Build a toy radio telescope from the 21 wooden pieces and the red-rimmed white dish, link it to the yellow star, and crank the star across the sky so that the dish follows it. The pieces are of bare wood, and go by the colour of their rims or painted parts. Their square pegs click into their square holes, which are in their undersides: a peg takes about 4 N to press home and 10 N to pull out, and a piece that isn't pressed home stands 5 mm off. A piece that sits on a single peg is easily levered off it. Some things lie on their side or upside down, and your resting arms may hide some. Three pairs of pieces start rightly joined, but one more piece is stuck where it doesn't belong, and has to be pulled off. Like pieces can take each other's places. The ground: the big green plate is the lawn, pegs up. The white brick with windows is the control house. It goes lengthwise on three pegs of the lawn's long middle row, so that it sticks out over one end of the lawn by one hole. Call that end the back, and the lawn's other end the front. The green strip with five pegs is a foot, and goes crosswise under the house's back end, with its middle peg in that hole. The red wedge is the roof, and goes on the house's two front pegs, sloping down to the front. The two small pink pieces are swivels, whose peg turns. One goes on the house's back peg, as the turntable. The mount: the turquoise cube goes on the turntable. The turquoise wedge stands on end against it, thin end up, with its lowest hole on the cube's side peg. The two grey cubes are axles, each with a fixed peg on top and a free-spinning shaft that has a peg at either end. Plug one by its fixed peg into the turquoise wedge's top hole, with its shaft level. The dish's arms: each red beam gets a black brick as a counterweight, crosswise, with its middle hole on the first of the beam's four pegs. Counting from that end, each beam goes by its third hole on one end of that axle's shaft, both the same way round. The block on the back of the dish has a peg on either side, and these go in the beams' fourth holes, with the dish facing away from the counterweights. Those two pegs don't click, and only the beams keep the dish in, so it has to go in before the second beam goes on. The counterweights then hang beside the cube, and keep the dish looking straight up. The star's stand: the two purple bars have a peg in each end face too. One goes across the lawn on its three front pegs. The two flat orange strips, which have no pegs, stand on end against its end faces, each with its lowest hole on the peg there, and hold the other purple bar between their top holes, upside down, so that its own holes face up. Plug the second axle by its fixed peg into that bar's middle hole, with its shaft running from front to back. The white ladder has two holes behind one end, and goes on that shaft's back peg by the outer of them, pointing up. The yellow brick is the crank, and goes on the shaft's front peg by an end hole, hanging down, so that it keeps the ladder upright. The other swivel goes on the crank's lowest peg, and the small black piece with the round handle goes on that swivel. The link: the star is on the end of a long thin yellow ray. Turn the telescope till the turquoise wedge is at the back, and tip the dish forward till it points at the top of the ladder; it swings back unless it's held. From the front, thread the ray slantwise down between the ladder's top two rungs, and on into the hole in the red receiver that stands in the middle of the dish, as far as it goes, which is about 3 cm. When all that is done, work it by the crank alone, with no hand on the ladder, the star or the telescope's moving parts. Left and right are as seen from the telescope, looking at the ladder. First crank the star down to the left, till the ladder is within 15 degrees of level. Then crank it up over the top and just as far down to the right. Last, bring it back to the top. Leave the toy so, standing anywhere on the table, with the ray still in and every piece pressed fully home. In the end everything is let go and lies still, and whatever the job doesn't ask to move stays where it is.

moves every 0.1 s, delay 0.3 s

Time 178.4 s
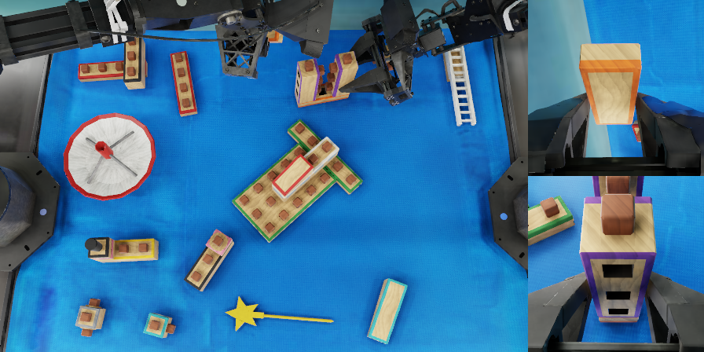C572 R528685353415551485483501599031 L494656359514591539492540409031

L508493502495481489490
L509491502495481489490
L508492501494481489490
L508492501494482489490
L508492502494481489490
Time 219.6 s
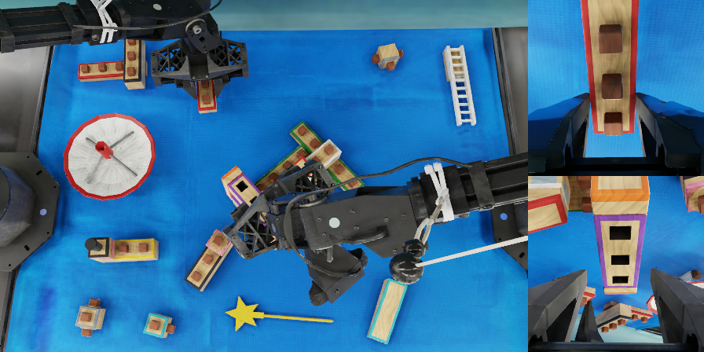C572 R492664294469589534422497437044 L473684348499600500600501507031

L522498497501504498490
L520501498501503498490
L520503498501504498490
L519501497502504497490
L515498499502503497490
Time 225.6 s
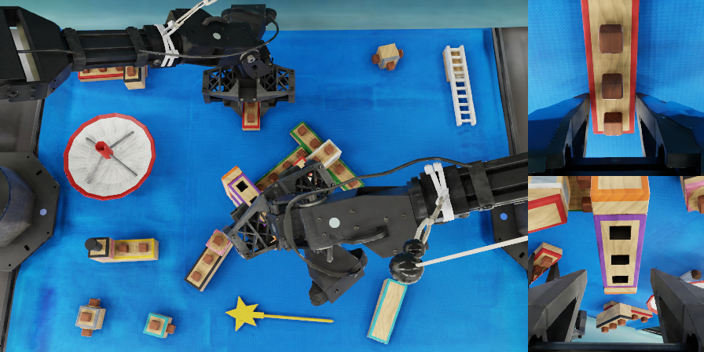C572 R492664294469589534422497437044 L489694344502600500600498497036

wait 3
L500497500
L500494500
L500490500
L500485500
L502478501
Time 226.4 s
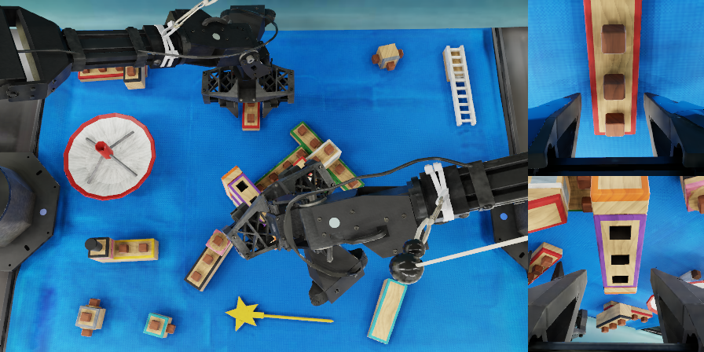C572 R492664294469589534422497437044 L489694344502600500600498497043

L503472501
L505465502
L506461503501500497500
L507469503501500497500
L506478503501500497500
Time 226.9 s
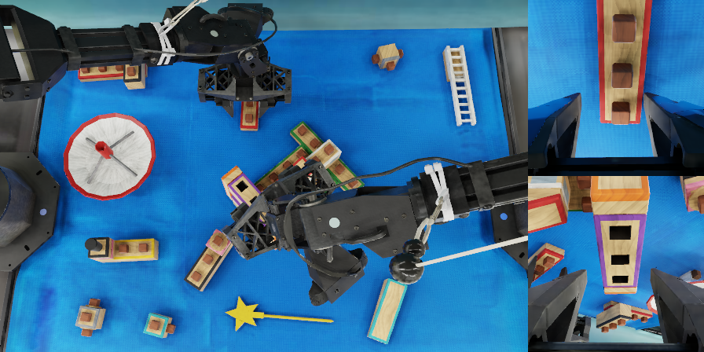C572 R492664294469589534422497437044 L487689343499600498600501497043

L506485503501500497500
L506486503502500496500
L506486503502500496500
L506487503501500496500
L505490502
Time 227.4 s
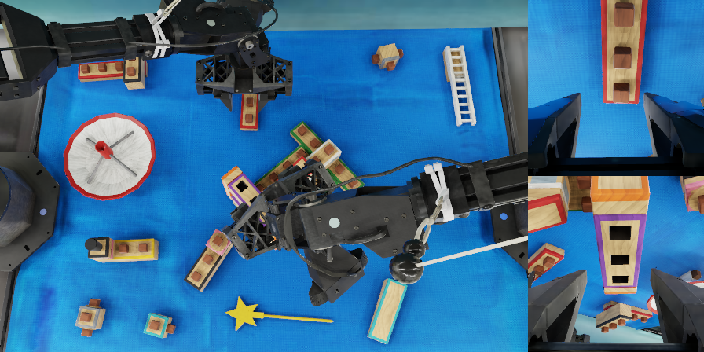C572 R492664294469589534422497437044 L487685343499600498600501497043

L503494501
L502497501
L501498500
hold
hold
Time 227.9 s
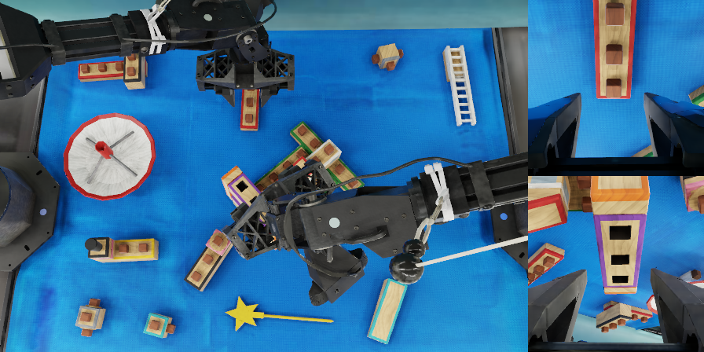C572 R492664294469589534422497437044 L489682344501600499600499498043

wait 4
R504488497499501500500
R508476493499502501500
R507473496496509504500
R504475500493515506500
R501482506492518507500
R501485509491519507500
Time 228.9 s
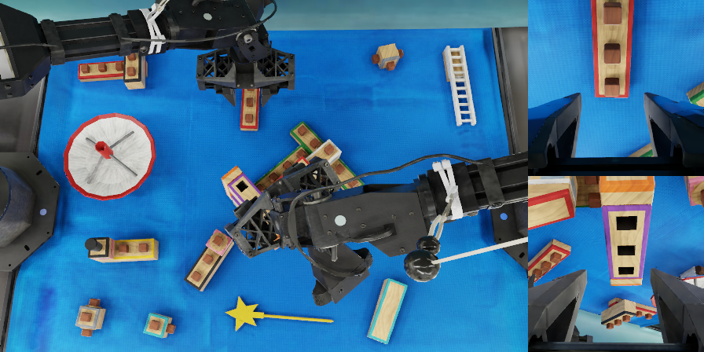C572 R494659293470589534419495441044 L489682344502600499600498497043

R500485513491520508500
R500486513491521508500
R500485512491520508500
R501486511491520507500
R501486512491520507500
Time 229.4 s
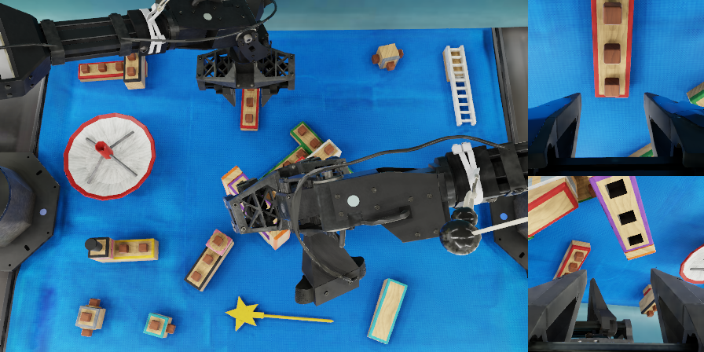C572 R495653297470590532407480468044 L489682344502600499600498497043

R501485511491520507500
R501485511491520508500
R501485511492520508500
R501486511491520508500
R501486511491520507500
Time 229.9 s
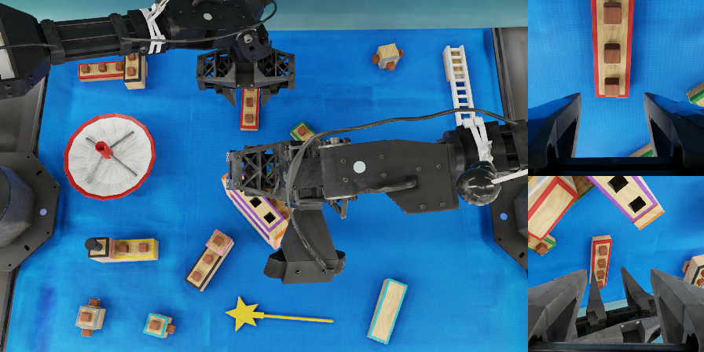C572 R497647302470591530406467504044 L489682344502600499600498497043

R501486511491520507500
R501485511491520508500
R502485511491520508500
R502484511491520508500
R502484511491520508500
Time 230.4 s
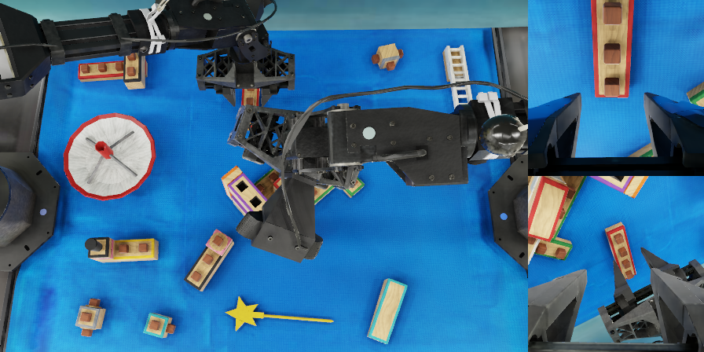C572 R498643306470591528414461534044 L489682344502600499600498497043

R502485510491520508500
R502485510491520508500
R502485510490520507500
R502485511490520507500
R503485511491520508500
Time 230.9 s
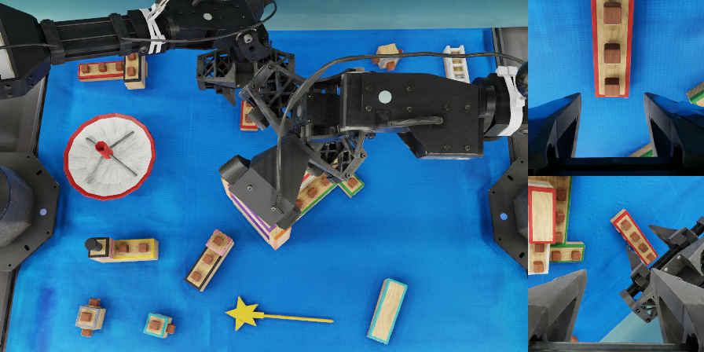C572 R500638311469591527434459563044 L489682344502600499600498497043

R503486510491520508500
R503487510491520508500
R503489510491520507500 L496486498501500498500
R502491510491519507500 L491472496502500496500
R500493507494513505500 L492475496502500496500
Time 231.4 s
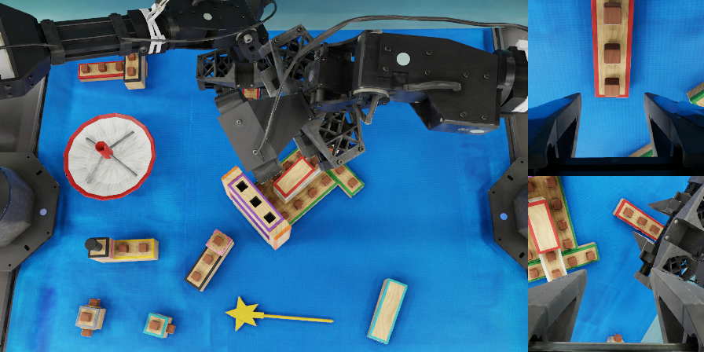C572 R502633315467591525461463584044 L489682344502600499600498497043

R500496506494511505500 L489474495502500496500
R500497506494512506500 L486472493502500496500
R501497506494513506500 L484468492503500495500
R502501507493514505500 L485475481504501498512
R502504507493515504500 L486483471506502501512
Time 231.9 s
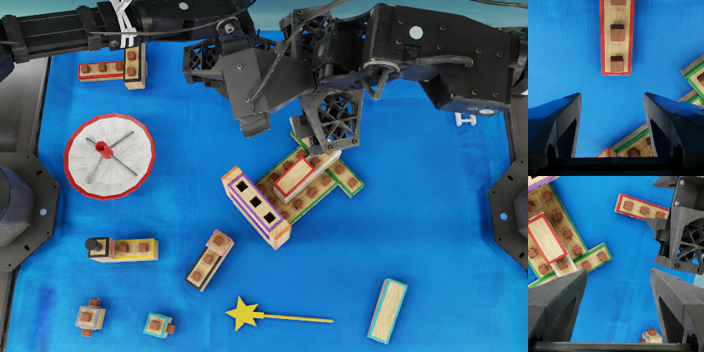C572 R503630318465591523484470594044 L485670342509600502600491497043

R502505507493513504500 L489489466506503502507
R502506507493513504500 L492496460506505504500
R502505507493514505500 L492503460508504505500
R502506507494513504500 L492507463508504506500
R502507508493514504500 L492507461509505506500
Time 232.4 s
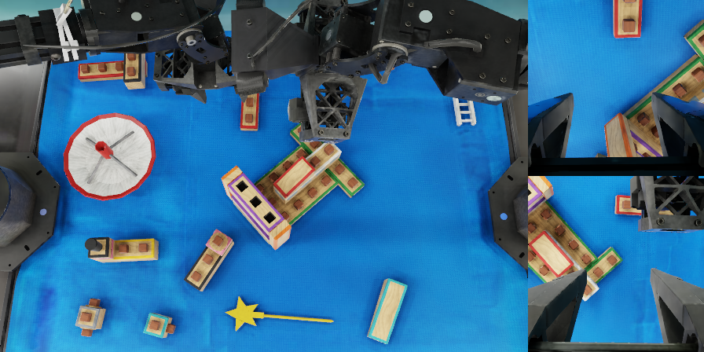C572 R504631322464590522508479598044 L480660330511599511599490494055

R503507508492516505500 L492507460510505505500
R502505507494513504500 L493507471508504504500
R503506507493514505500 L493507472509505503500
R503507508492516505500 L492508472511504503500
R504508510490519506500 L491507466512506503500
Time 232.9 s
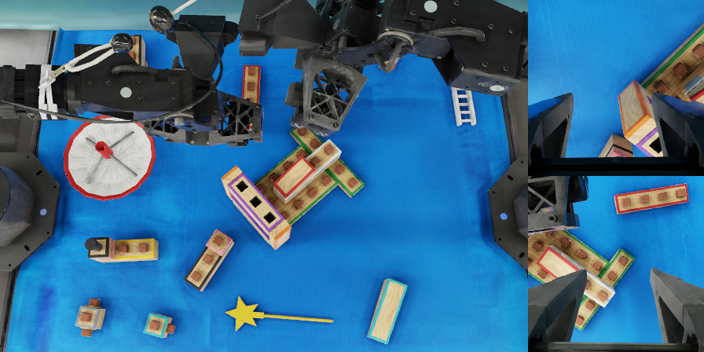C572 R505632324462590522528489595044 L477660315507597522599495488055

R504508510490520506500 L491507463512507502500
R504508510490520506500 L491506464513507500500
R504509510490519506500 L490505466514507498500
R504508510491519506500 L490503463515508496500
R504508510491518506500 L489502461515510494500
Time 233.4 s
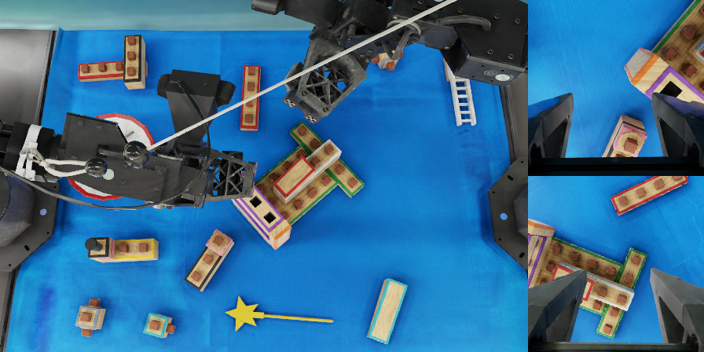C572 R507635328460589521554504584044 L474660301510592537598497482055

R503506507494512504500 L492503473512508496500
R503506507494512504500 L492502474511508495500
R504507507492515504500 L490501472512508492500
R503506506494512504500 L491502475510507494500
R503507507494513504500 L491504470511510494500
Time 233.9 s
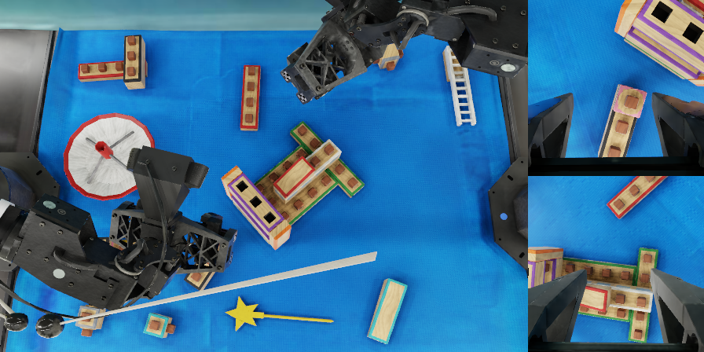C572 R509637331458588520571518568044 L471659287523583550595491471055

R504507508492515505500 L491506470512510492500
R503507507493512503500 L492507475510508494500
R504506507494512503500 L492516473511510496500
R503507507493513504500 L492525474514510496500
R503507506494512504500 L492526475513509497500
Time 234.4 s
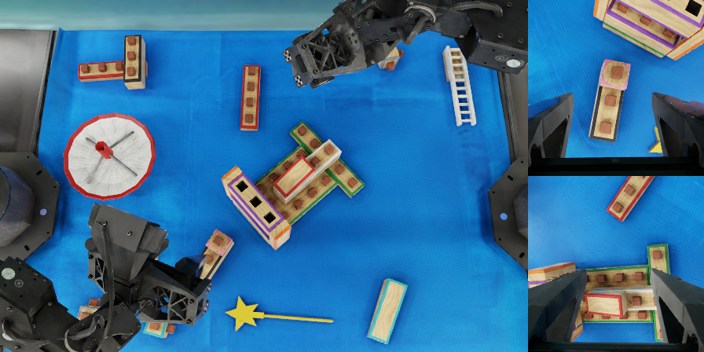C572 R511638334456588520582529549044 L467657272542572555588481457055

R504507508494513504500 L493533482514507502500
R504507507493513504500 L496540493515505506500
R504507507493512503500 L497540498514503507500
R504507507494512503500 L498535502511502506500
R504507507494511503500 L499530503509501505500
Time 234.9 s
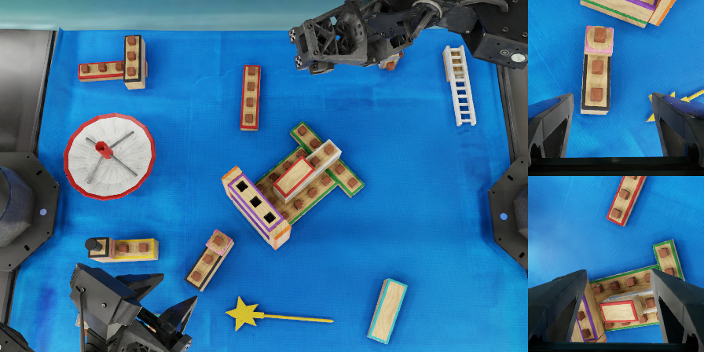C572 R513639336455587521588539529044 L465667263550563560583485446055

R503506505495510503500 L499527504508501504500
R503506505496508502500 L499523505507501504500
R501505504497505502500 L500518504506501503500
R501506504497505501500 L501515506505501502500
R502506504497506502500 L502513508504500502500
